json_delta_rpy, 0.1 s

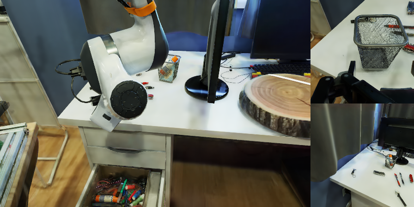R 349 287 102, -6 86 -50, 100 6 0, 87. Camera 332 -324 478, 21 80 -56, 96 -27 -2

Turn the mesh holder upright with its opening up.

{"arm": {"position": {"x": 0.4, "y": -0.1, "z": 0.2}, "grip": 1.00}}
